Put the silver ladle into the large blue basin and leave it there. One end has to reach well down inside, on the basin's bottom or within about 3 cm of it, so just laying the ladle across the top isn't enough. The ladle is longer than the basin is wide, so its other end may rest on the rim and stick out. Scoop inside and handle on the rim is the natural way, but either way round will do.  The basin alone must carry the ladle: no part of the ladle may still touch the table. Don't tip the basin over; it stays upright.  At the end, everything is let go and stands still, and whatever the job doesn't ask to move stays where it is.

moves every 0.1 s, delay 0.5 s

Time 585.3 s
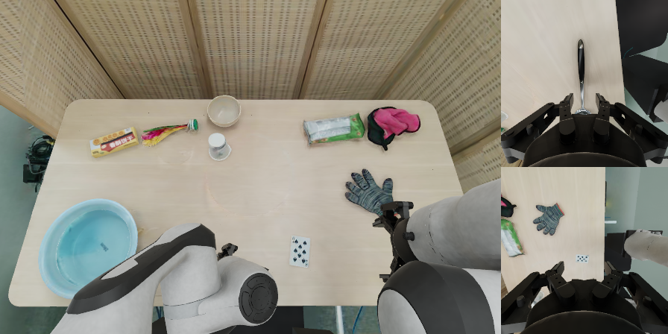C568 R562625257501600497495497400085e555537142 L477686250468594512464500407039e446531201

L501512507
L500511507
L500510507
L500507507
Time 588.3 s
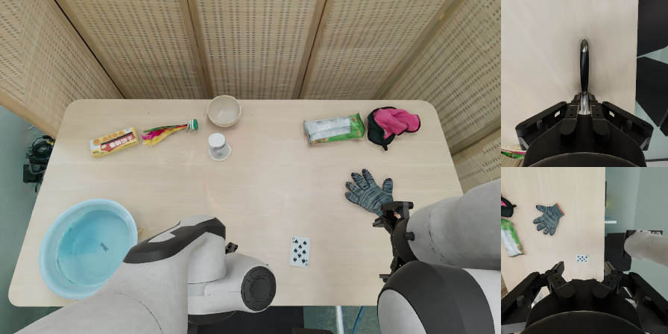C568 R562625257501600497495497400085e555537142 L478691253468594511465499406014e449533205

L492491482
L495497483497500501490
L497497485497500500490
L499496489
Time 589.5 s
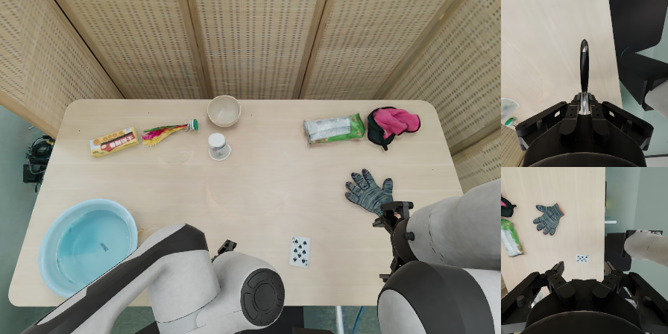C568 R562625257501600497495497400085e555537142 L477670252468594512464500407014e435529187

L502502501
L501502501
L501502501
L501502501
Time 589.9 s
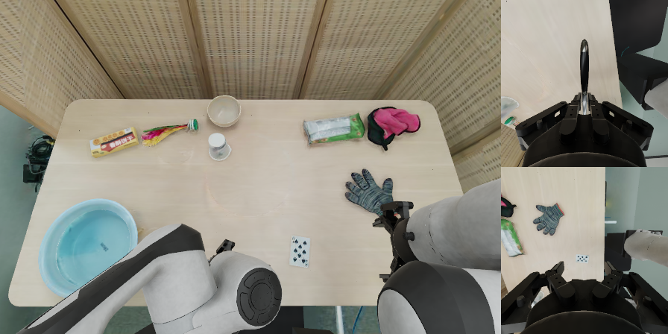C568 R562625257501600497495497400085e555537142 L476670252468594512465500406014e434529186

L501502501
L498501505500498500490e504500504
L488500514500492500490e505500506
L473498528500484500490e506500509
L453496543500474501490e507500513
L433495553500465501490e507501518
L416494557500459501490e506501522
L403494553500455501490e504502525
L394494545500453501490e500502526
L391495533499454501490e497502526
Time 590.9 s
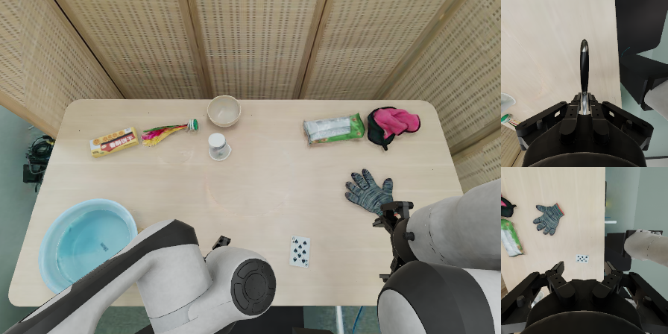C568 R562625257501600497495497400085e555537142 L471670256468594508475500403014e434529188

L395495522499457501490e494503525
L406496512499461501490e492503523
L425497505499468502490e492503519
L450498502499477502490e494502515
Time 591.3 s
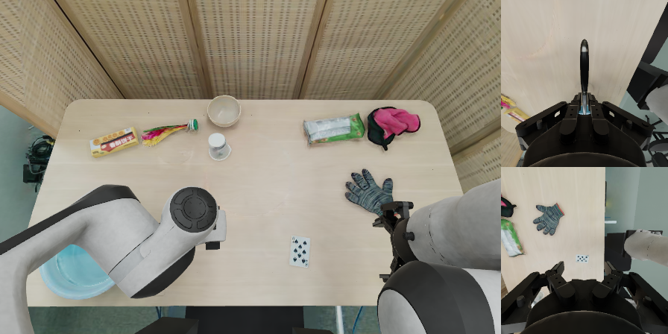C568 R562625257501600497495497400085e555537142 L443668272468594494516500401014e434529192

L475500502499487502490e498502511
L492500503500493501490
L500500503500496501490
L502499503500497501490
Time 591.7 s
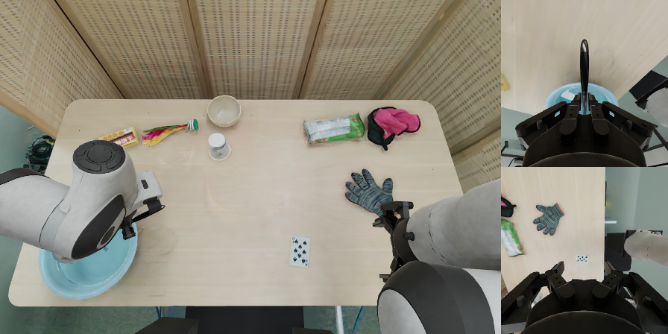C568 R562625257501600497495497400085e555537142 L410666276473594481556499417014e432529197

L500499503500497501490
L499499503500497501490
L498499502
L499499502
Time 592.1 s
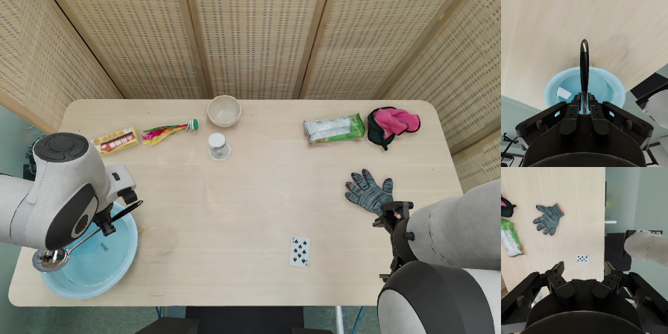C568 R562625257501600497495497400085e555537142 L405666276475594479561499421014e431530198

hold
hold
hold
hold
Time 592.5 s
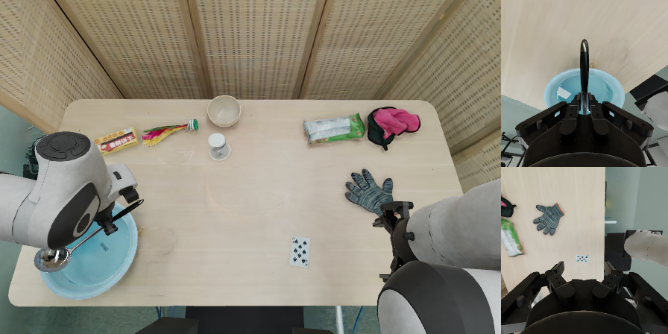C568 R562625257501600497495497400085e555537142 L406666276474594479563499422014e431530199

hold
hold
L497509497505500494490
L494518495510500488490
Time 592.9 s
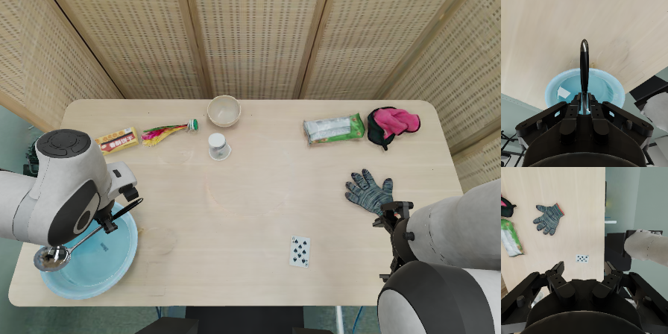C568 R562625257501600497495497400085e555537142 L406666277474594478563499423014e431530199

L494518495510501488490
L493521493512502487490
L496520495512502487490
L499519497513503487490
L499515497510503491490
L498513498510503492490
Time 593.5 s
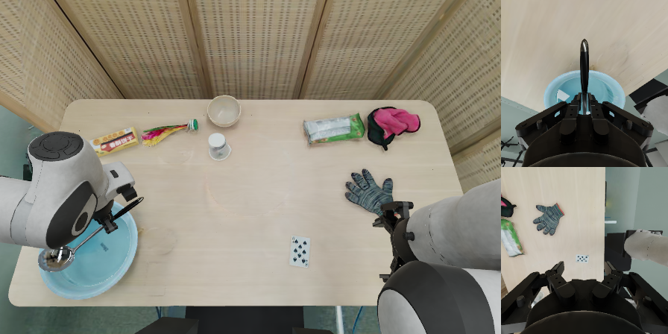C568 R562625257501600497495497400085e555537142 L405669276483597483565498424014e430530199

L499512499509503493490
L499511500509503493490
L498512499509503494490
L499512499509503494490
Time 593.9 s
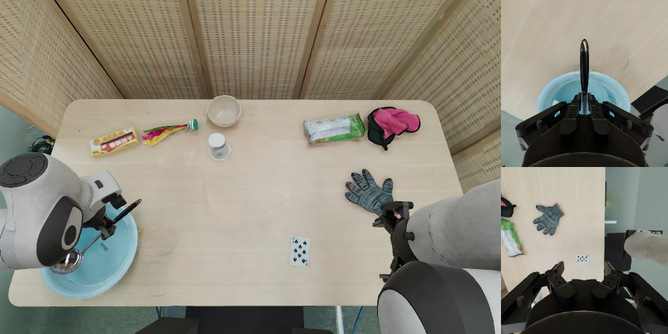C568 R562625257501600497495497400085e555537142 L404674276494599491565497424014e429530199

L499512499509503495490
L499509499507503497490
L499506499505503499490
L499503500504503501490
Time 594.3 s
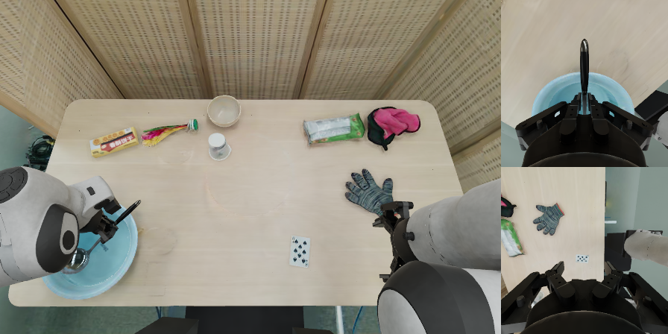C568 R562625257501600497495497400085e555537142 L404677276503600498565496424014e427530201

L499501500504502502490
L499501500504502502490
L499501500504502502522
L499500498503502501522
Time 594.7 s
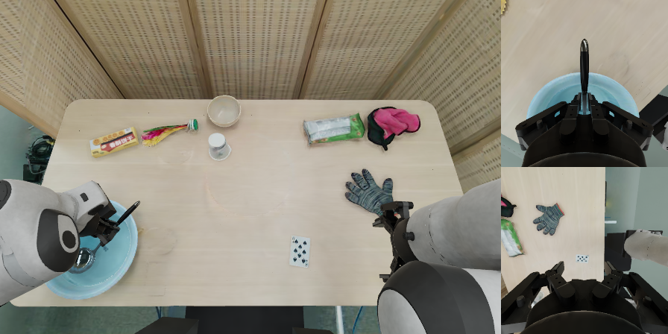C568 R562625257501600497495497400085e555537142 L404679276508600501565496424014e427531203

L499477498502501501527
L499453498501501500520
L499429497500501500540
L499412495500500500540
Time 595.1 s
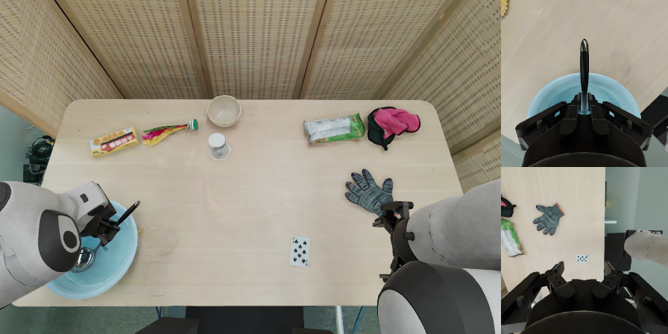C568 R562625257501600497495497400085e555537142 L404679276507600503564498423014e427531202

L496428493500499501540
L494452491499498502531
L494477488498498502523
L494493488496498502515
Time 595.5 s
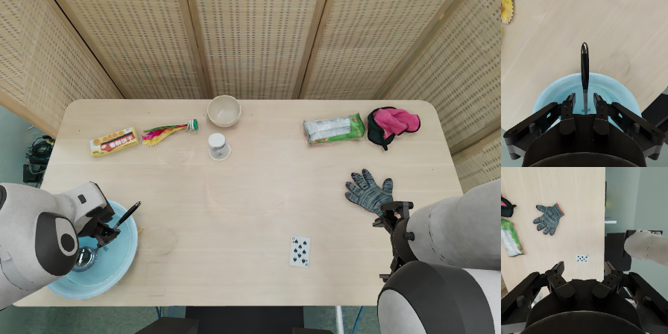C568 R562625257501600497495497400085e555537142 L404673277507600505562499422046e428530195

L494500488495498502507
L493500489495498502500
L494498492497498502500
L496497496498499502500
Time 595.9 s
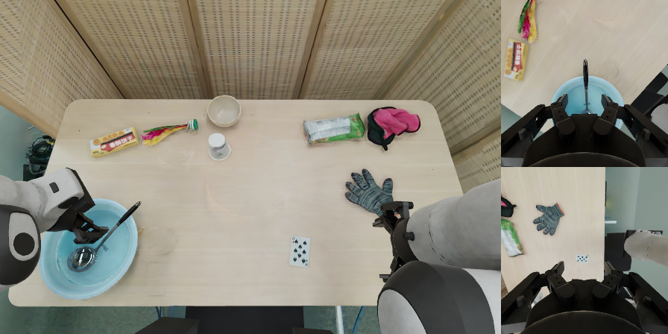C568 R562625257501600497495497400085e555537142 L405655278509599509562501421082e430529179

L498496499
L500496501
L501497502
L500498502
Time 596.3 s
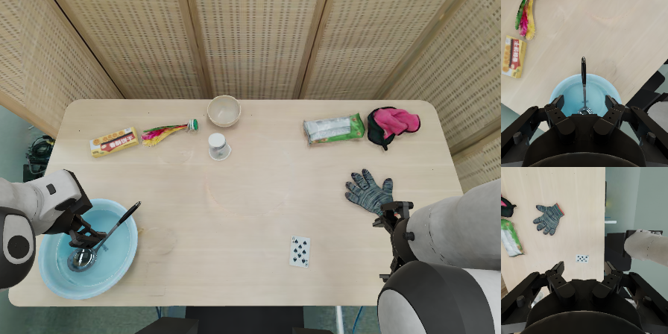C568 R562625257501600497495497400085e555537142 L404656275507600505563499422085e431529178

L500499502
hold
hold
hold
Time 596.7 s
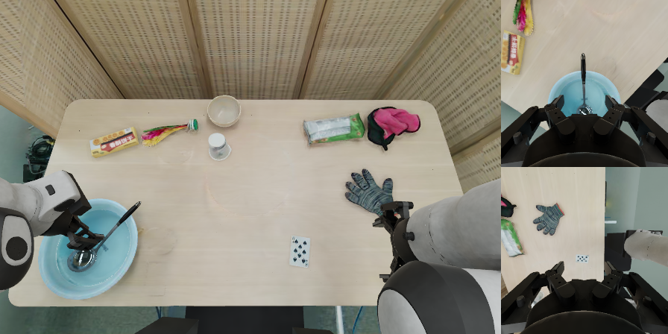C568 R562625257501600497495497400085e555537142 L404656275506600504563499422085e431529177

hold
hold
hold
hold
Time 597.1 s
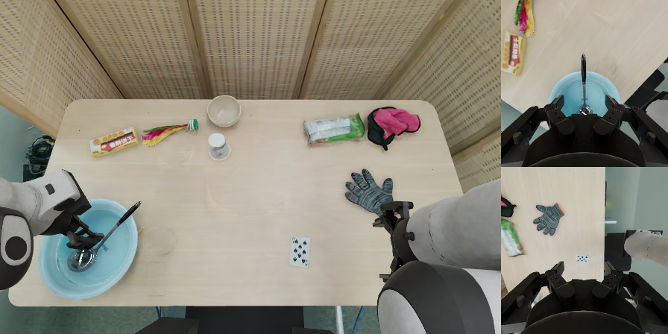C568 R562625257501600497495497400085e555537142 L404655275506600505563500422085e431529177

hold
hold
hold
hold
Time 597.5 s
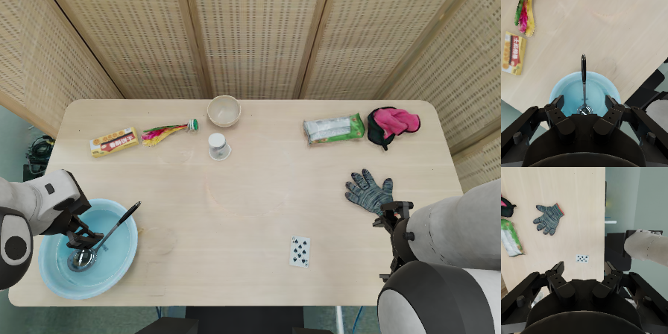C568 R562625257501600497495497400085e555537142 L404655275506600505563500422085e431529177

hold
hold
hold
hold
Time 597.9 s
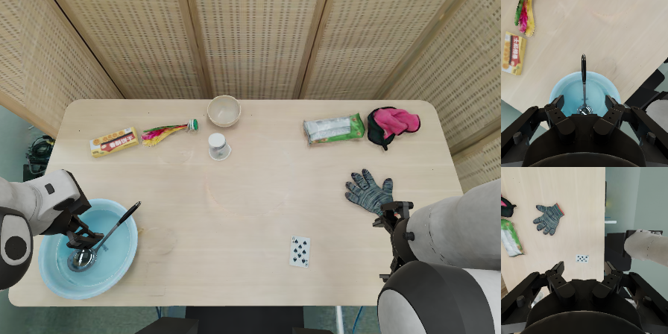C568 R562625257501600497495497400085e555537142 L404655275506600505563500422085e431529177

done
